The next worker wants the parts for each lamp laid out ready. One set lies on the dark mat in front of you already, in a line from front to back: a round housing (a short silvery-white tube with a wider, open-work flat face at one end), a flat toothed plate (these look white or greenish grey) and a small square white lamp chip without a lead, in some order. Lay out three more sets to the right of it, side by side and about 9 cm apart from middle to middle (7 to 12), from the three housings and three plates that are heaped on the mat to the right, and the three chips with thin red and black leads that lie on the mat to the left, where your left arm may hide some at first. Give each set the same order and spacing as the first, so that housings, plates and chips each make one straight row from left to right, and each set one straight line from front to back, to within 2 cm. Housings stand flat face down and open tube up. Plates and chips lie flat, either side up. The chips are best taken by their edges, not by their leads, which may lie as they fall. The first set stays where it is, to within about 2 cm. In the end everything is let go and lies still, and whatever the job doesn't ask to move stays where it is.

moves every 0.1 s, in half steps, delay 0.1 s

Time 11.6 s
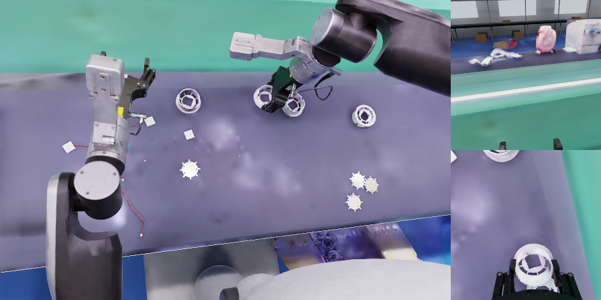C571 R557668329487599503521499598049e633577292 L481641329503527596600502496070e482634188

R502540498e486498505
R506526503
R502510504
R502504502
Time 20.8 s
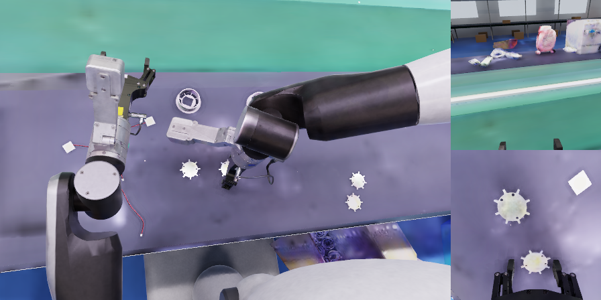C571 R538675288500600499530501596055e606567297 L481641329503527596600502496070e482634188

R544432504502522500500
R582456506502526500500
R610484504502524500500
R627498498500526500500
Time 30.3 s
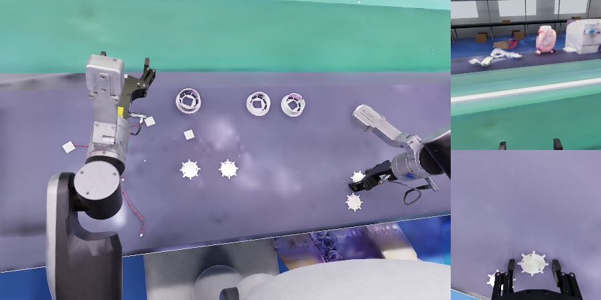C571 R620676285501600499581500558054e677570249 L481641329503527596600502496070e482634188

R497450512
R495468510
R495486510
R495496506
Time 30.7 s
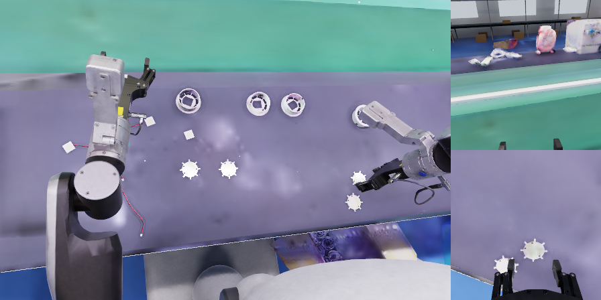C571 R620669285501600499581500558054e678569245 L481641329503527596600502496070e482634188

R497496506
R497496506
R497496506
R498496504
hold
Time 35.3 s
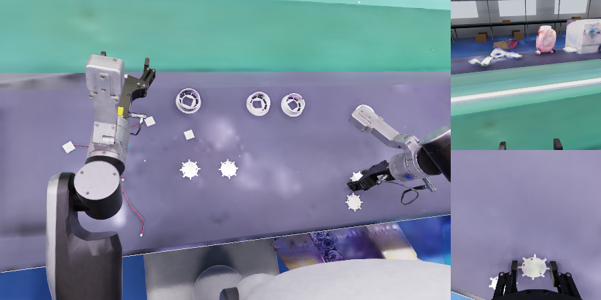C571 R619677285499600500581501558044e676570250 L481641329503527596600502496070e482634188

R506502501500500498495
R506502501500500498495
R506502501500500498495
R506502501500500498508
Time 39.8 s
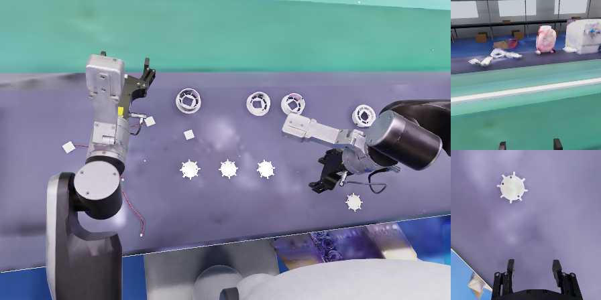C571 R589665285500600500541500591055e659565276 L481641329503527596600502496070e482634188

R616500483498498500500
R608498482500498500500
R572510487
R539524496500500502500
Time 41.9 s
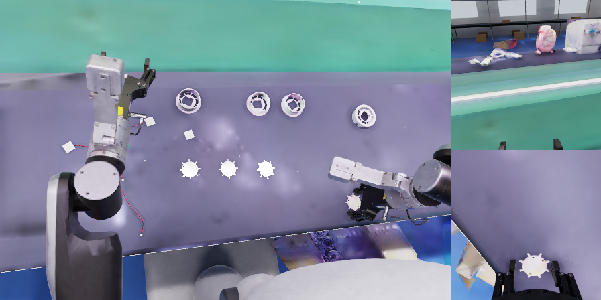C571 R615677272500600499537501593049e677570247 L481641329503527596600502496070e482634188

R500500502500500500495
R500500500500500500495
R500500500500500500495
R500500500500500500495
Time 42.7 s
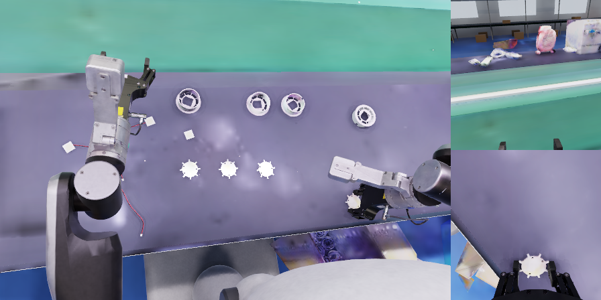C571 R615677272500600500537501593040e677570247 L481641329503527596600502496070e482634188

R500500500500500500508
hold
hold
hold
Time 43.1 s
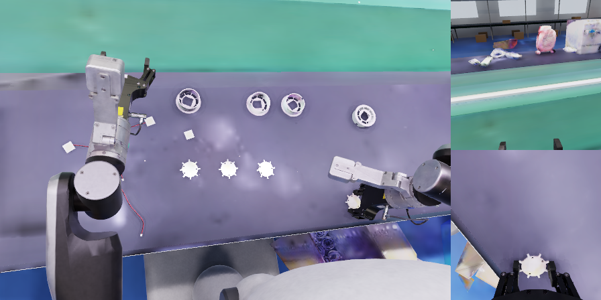C571 R615677272500600500537501593040e677570247 L481641329503527596600502496070e482634188

R499486516
R497472530
R488450559
R477434572
R436452566
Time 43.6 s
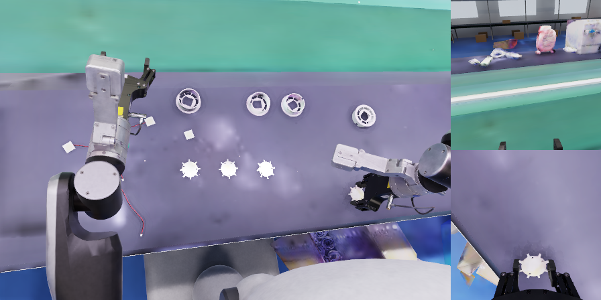C571 R613671278500600498538502593040e676569251 L481641329503527596600502496070e482634188

R399480551
R382498535
R379502529
R397518523e404492601
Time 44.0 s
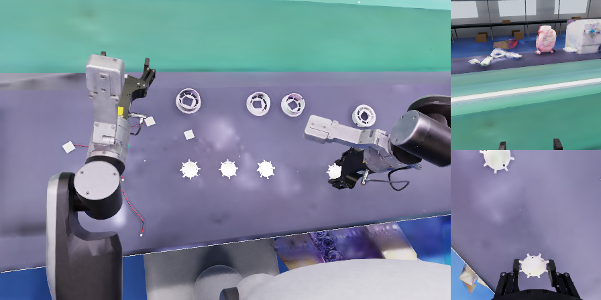C571 R594666287500600499539501592040e665569270 L481641329503527596600502496070e482634188

R418534520e408488582
R460542514
R487542505
R501536494
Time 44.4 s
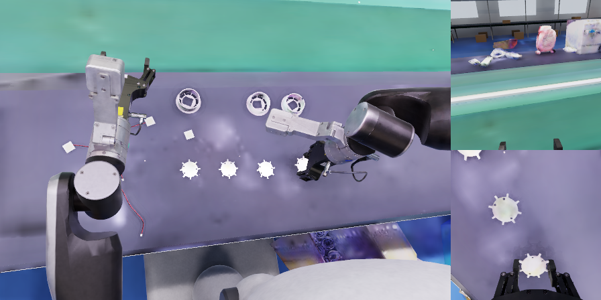C571 R581673291500600500537500593040e650568284 L481641329503527596600502496070e482634188

R501526494e479486514
R498512496e481480512
R502500504
hold
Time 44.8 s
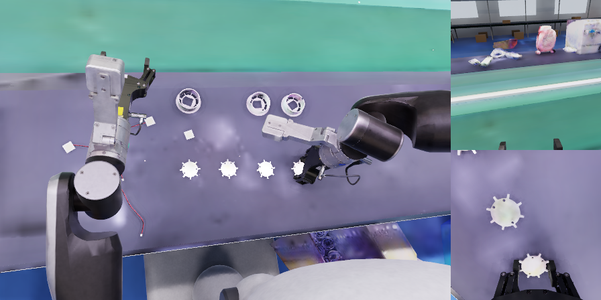C571 R581677290500600499537501593040e648568286 L481641329503527596600502496070e482634188

hold
hold
R500500502500500500529
R500500502500500500530
R500500500500500500521
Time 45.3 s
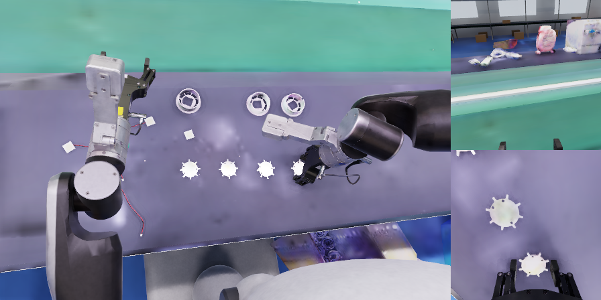C571 R581677291500600499537501593056e647568286 L481641329503527596600502496070e482634188

R500500500500500500505
hold
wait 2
R500478500
R500458500
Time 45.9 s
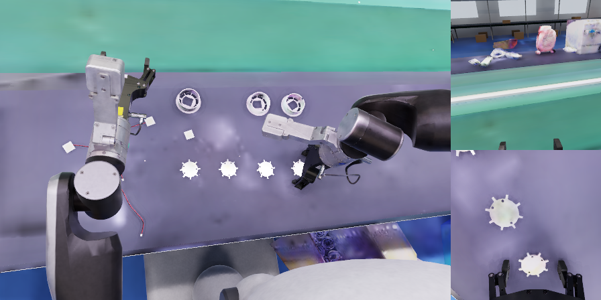C571 R581676290500600499537501593069e648567285 L481641329503527596600502496070e482634188

R518440520504510504500
R537432534505518507500e552448457
R567452557505522507500e566460440
R587474575507520507500
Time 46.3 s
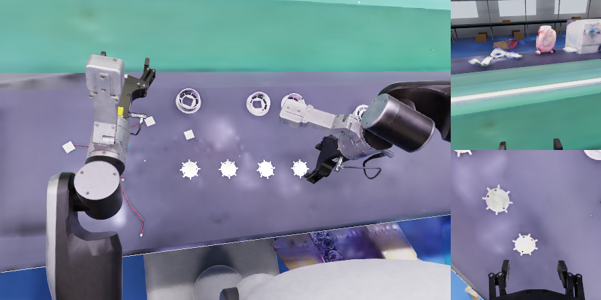C571 R586666294497600500544501590069e655561279 L481641329503527596600502496070e482634188

R603490578505522507500
R604492574503522506500
R604492574503522506500
R601490576505522507500
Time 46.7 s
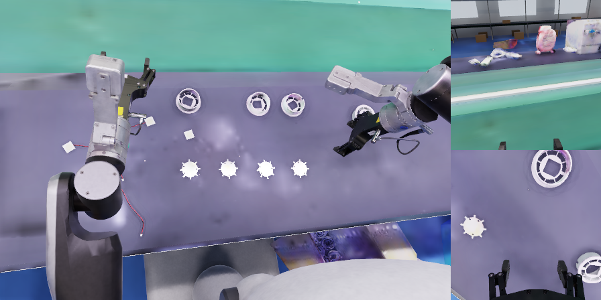C571 R605663309493600504555500584069e667560267 L481641329503527596600502496070e482634188

R596492573505522507500
R592492569504520504500
R564506546502514502500
R535520529502508502500e504522496
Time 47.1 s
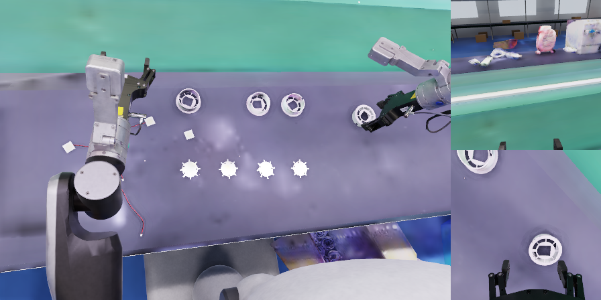C571 R623662323490599508565500576069e671560261 L481641329503527596600502496070e482634188

R513518509e504522498
R504512496
R500504496
hold
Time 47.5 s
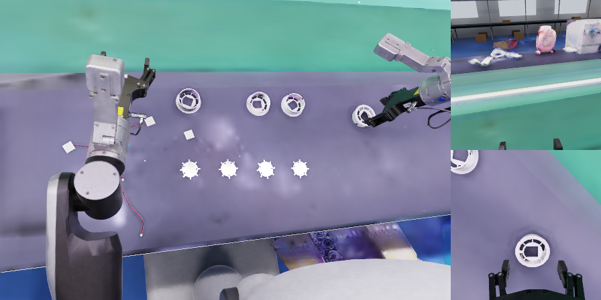C571 R626664325490599509566500575069e671563261 L481641329503527596600502496070e482634188

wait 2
R500518500
R498534502
R496540502
R496536502
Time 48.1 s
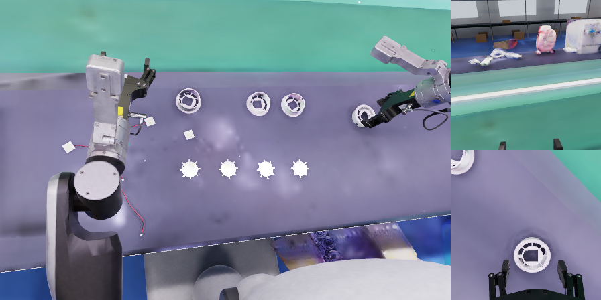C571 R626668326489599509567500574069e670564262 L481641329503527596600502496070e482634188

R498534500
R498532500
R498520500500500500474
R498508498500500500474
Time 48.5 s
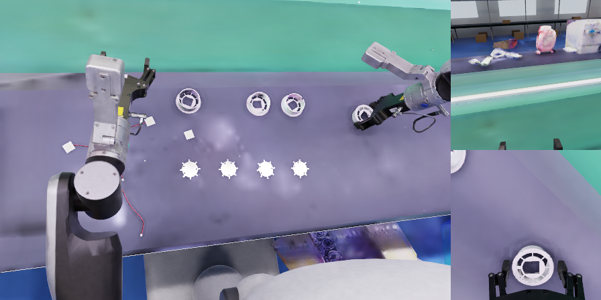C571 R625674326489599509567500574065e669565265 L481641329503527596600502496070e482634188

R500502500500500500482
R500502500500500500486
R500502500500500500486
R500502500500500500486
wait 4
R500478500498500504490
R500454500497502508490
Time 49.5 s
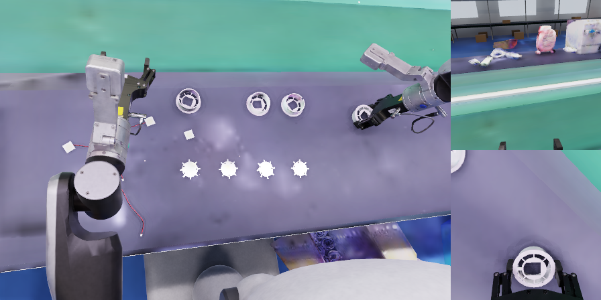C571 R625674326489599508567501574057e669565264 L481641329503527596600502496070e482634188

R488428503493508531490 L521498492504514498500
R472414499487512553490 L542498484508530497500
R448430495484514559490 L557504473510544497500
R417450486484514561490 L569504466513554495500
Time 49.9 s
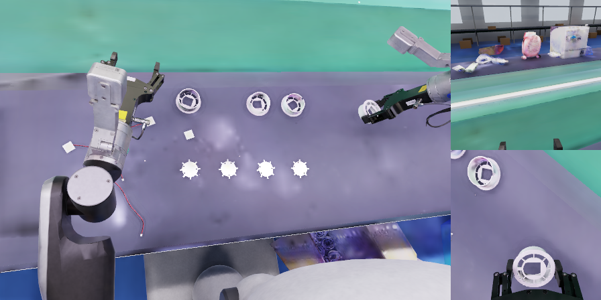C571 R619661324463593502567525570057e672564259 L488640327519522596598500481070e478632186

R400466477482512561490e502528496 L574504465513558495500
R402470475480512560490e500532502 L572504465512556497500
R402474471478512562490 L573500467514556497500
R402476469478512560490 L575500469514558495500
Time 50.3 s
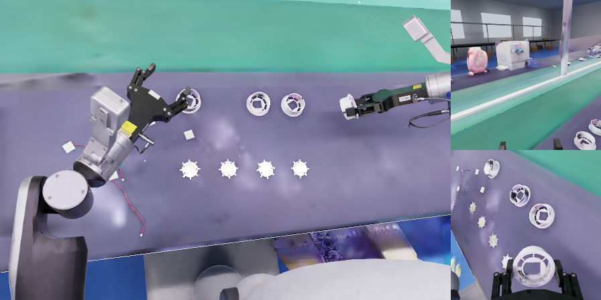C571 R599652321426567497553562558057e673569258 L504639319557511582582501443070e467629188

R399474468480512558490 L575498469514558495500
R399474468480510558490 L573498471514556495500
R397474466478510560490 L577496473514558495500
R397476466478510560490 L576494477515558493500
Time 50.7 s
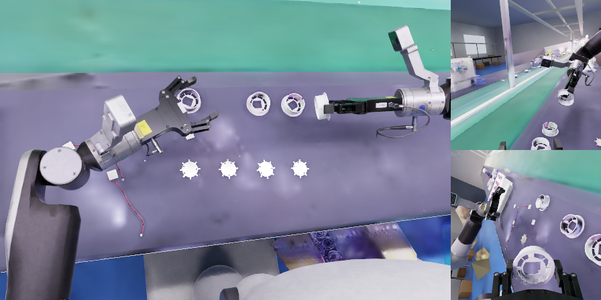C571 R578644316404528499524586545057e670575263 L520639312586501551551506414070e462629200

R399476464480510560490e465576529 L578490487515558493500
R399476464480508560490e458590524 L581490494515556493500e502492629
R420484470482506546490 L568488500514546495500e501484617
R438490476487504533490 L552496501512536499500
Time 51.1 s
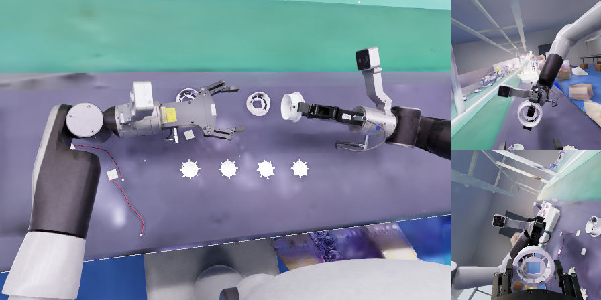C571 R559637311401486506489594533057e663588268 L536638308599493513514514402070e462630221

R469494489494502518490 L528496505506518499500
R487500493497500506490 L508500503502506500500e487484527
Le489492507
hold
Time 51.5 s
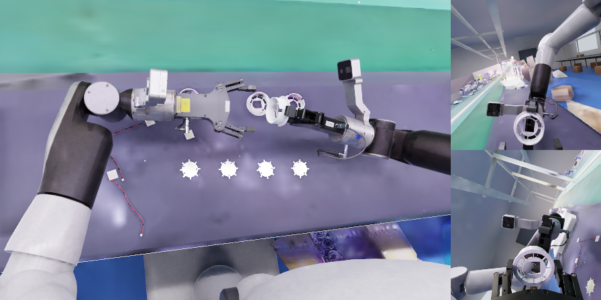C571 R553637309403476508479593529057e659594270 L541637308600491501502517402070e461626232

hold
hold
L520498500
L538494500
L545492496498502500500e493490513
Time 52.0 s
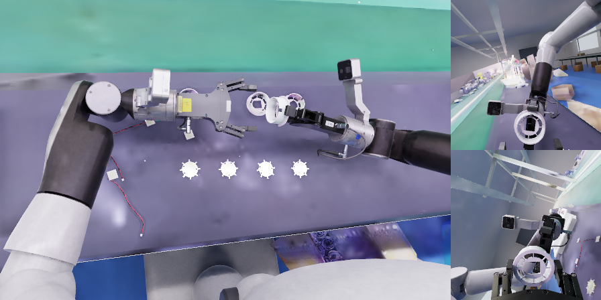C571 R553637309403476508479593529057e659594270 L543637309600492501503517402070e461626233

L539494496e486486517
L533498495
L532496497
L520496498502502500466
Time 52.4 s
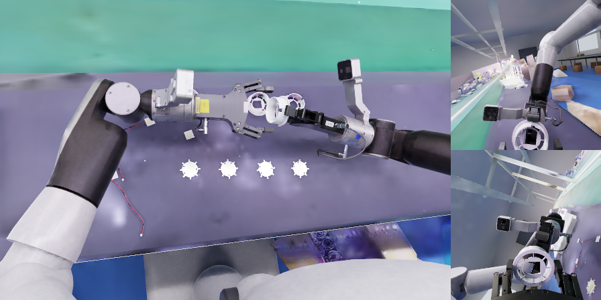C571 R553636309403476508479593529057e659594270 L550636308600492501502516401070e460625235

L508496499502502500466e491492507
L502498498500500500477e489492505
L500498500500500500487
L500498500500500500487
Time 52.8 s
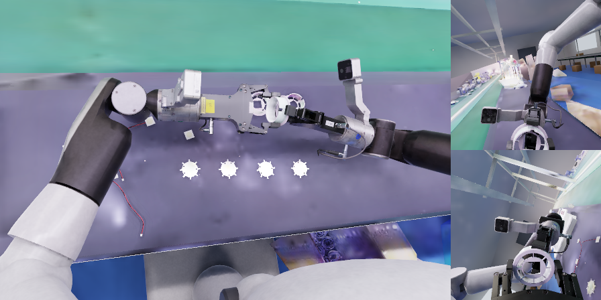C571 R553636309403475508479593529057e659594270 L552636308600492500502517401050e460624236

L500498500500500500487
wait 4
R500500498500500500514
R500500498500500500513
R500500500500500500511
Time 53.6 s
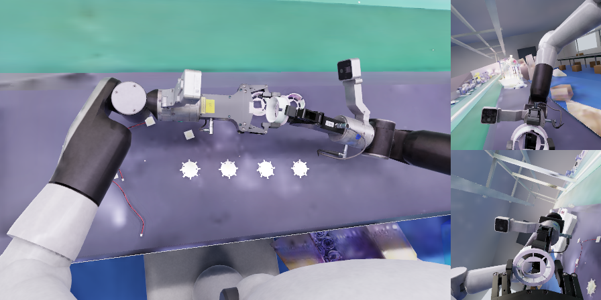C571 R553636309403475508479593529062e659594270 L552636308600492500501517401050e459624236

hold
hold
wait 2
R522506500
R544510498
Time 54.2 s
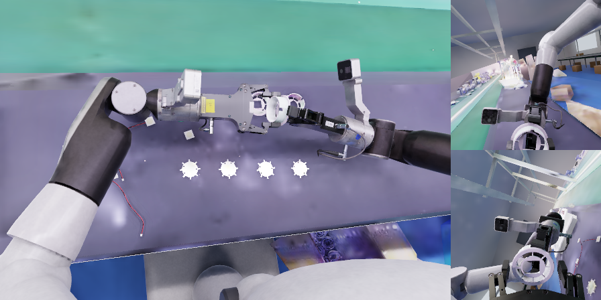C571 R553636309403475508478593529069e660594270 L552636308600492500502517401050e459624236

R574516503509504485500 L491516511496498522490
R592516509521508470500 L482530520494496544490e450456517
R604508522530514459500e567442430 L473530530495494556490e443442527
R604504524532516455500e564440418 L471536529494494562490
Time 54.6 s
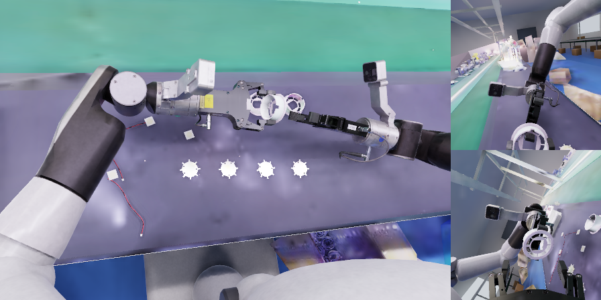C571 R568640309401489509493592539069e666587263 L550640311599513503501513401050e454619238

R608500524532516455500 L471532531494494562490
R606502522534514455500 L473530532494496562490
R606498526536516455500 L473528532494496560490
R604498526534516455500 L475526532492496560490
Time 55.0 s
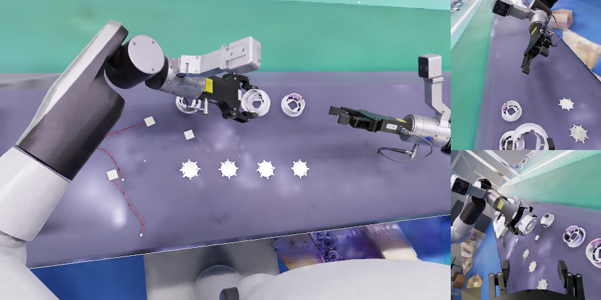C571 R589643313404519520527577558069e677576248 L543649317583555505501507400049e449609246

R604498524534514455500 L477528532492496560490
R604498524534514455500 L479528534494496560490
R604500524534516455500 L477532530492496562490e542432584
R604500524534514455500 L481532526492496562490e558424586
